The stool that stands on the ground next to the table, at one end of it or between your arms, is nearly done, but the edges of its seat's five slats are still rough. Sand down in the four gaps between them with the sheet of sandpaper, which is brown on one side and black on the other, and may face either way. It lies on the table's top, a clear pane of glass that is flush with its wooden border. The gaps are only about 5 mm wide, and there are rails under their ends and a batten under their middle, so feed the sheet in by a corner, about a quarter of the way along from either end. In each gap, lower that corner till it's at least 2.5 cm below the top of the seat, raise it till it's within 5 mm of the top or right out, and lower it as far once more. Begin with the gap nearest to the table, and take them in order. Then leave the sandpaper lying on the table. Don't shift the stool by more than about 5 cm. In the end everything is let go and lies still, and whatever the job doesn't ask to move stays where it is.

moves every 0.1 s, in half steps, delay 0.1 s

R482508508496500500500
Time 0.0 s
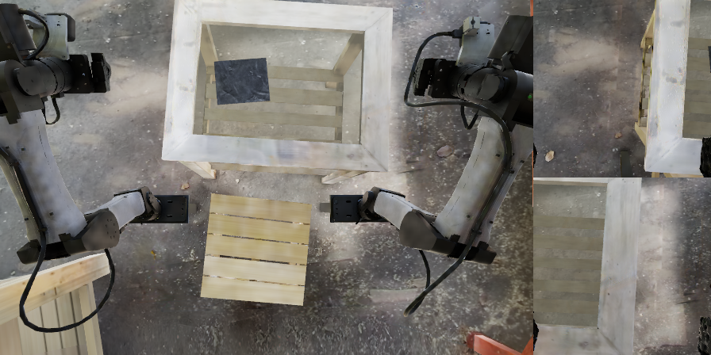C585 R585658320499586551600501499094 L406660318500587549600499503094

R461516515494498501500
R441530524489498500491
R434538529487500501491
R435548531485504500489
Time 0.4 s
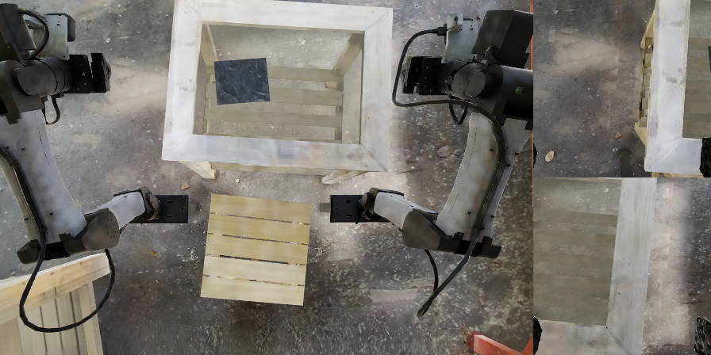C585 R576661323496588547600502505086 L406660318500587549600499503094

R439550534485508500494
R452542530489510500500
R452542530491510500493
R450544529491508500493
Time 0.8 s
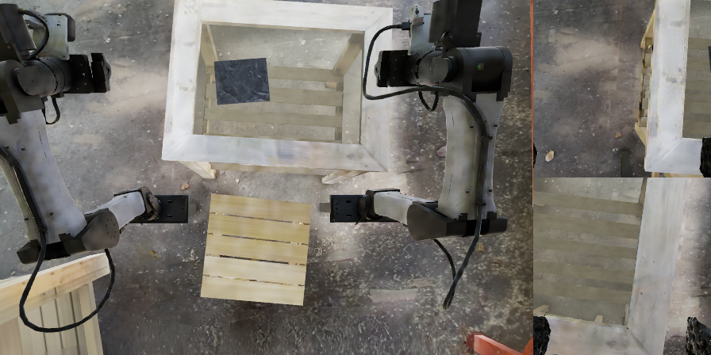C585 R565668327495592539600504505077 L406660318500587549600499503094

R441548531490506498500
R440554531488506499492
R440556531488506499492
R438558532488506499500
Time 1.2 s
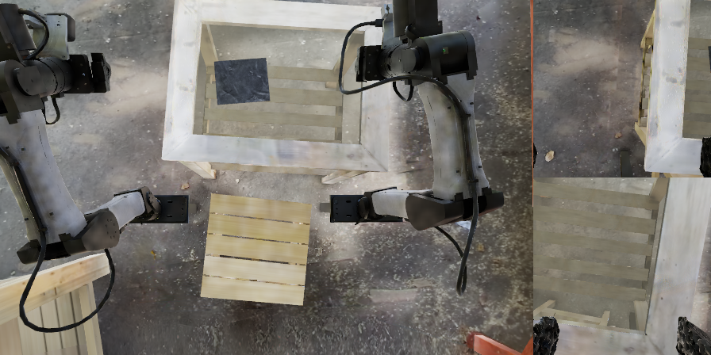C585 R555676331494594533600504506066 L406660318500587549600499503094

R456544524493506499500
R456542524493506499492
R452542526493504499492
R439552530488502499500
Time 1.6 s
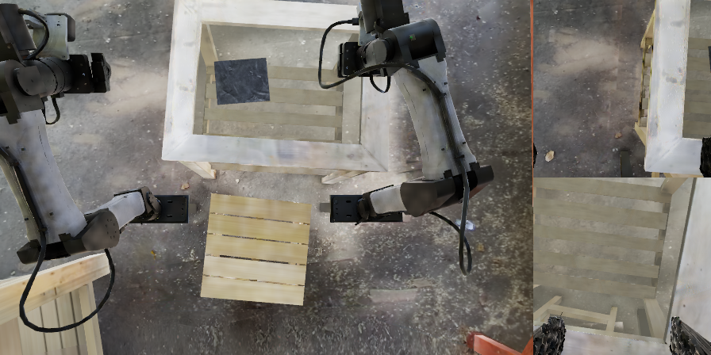C585 R546683335493596528600505506059 L406660318500587549600499503094

R449542527493502499500
R446534531496504500493
R441528531496504502493
R430536536495502502500
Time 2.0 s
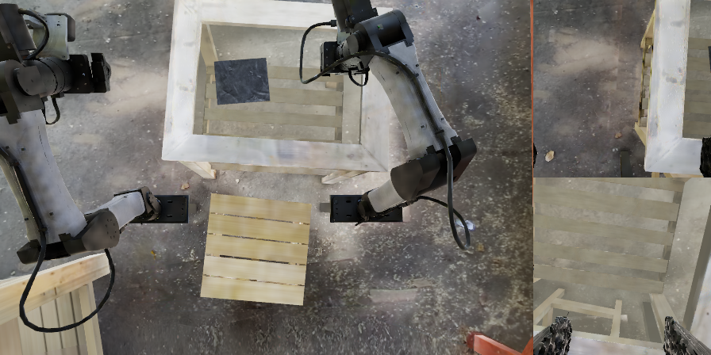C585 R538691338494597522600505507052 L406660318500587549600499503094

R444534527494502501500
R445536525494502501492
R439534525493502503492
R427540528493500503500
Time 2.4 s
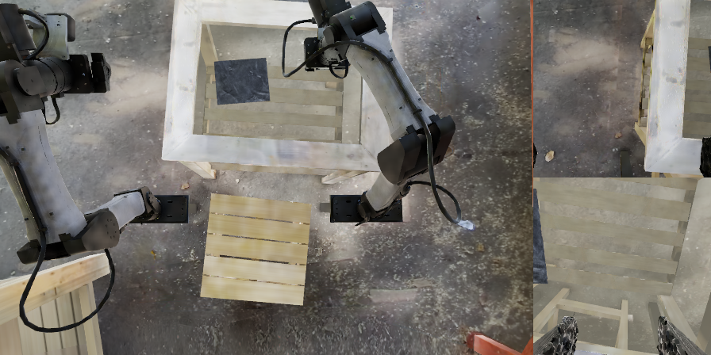C585 R529697343494598518600505508045 L406660318500587549600499503094

R420550527491500504494
R421552524489500505494
R428542521490500507500
R428538521487500506494
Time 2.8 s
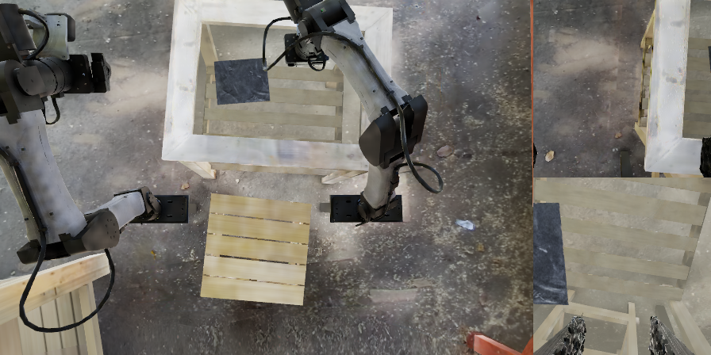C585 R518705349494599515599505509039 L406660318500587549600499503094

R434534514486500504494
R439534506484500503500
R464528483480500500500
R474526477479500498495
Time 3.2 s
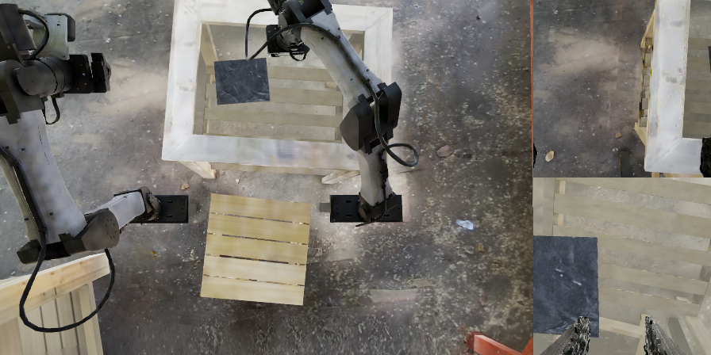C585 R508709356490598516599509510034 L406660318500587549600499503094

R479522477482500499495
R476522480484500498500
R475524478484500498500
R479524477484500498500
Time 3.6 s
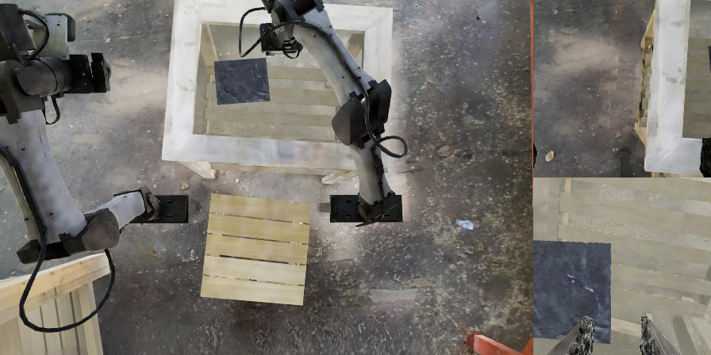C585 R504710357489598515599510510029 L406660318500587549600499503094

R483522477484500498500
R485520476485500500500
R484520479487500501500
R483522477489500500500
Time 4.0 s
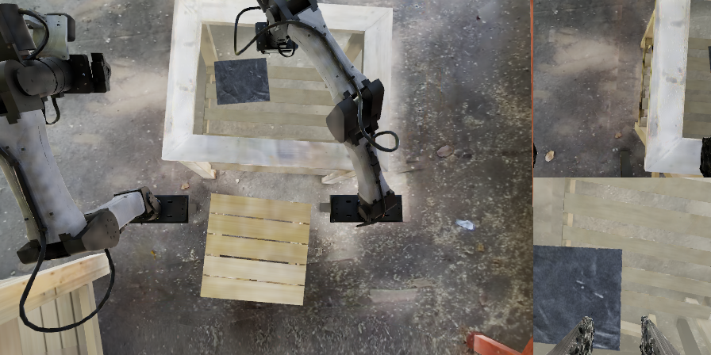C585 R502711358488598514599511510029 L406660318500587549600499503094

R486520478489498500500
R488520479489500500500
R493522479488500499500
R495522480488500499500
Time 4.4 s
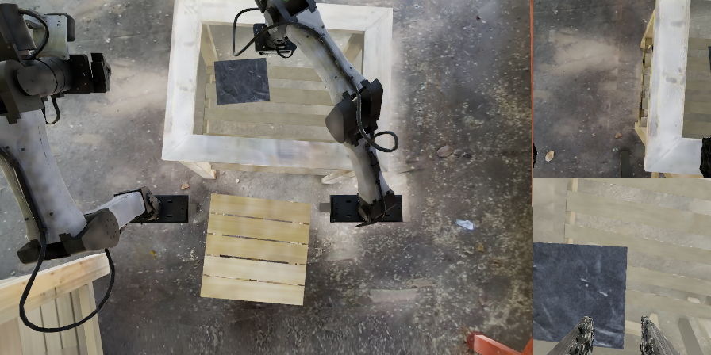C585 R501711357487598514599511511029 L406660318500587549600499503094

R495522480488500499500
R495522478488500499500
R495520480490500498500
R497518484491500500500
R500512489493500499500
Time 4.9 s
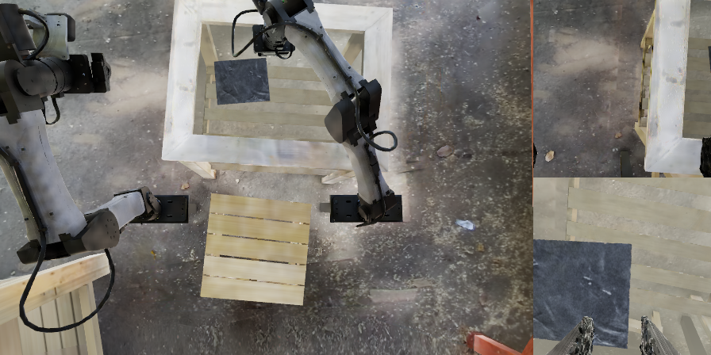C585 R500713356487598511599512510029 L406660318500587549600499503094

R502506495
R504502498
R504494500
R503488501
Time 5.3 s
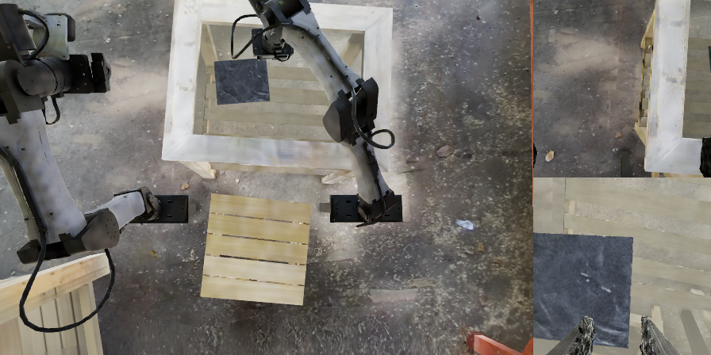C585 R500715355488599508599512510029 L406660318500587549600499503094

R502488504
R502488504
R502488504
R501494502
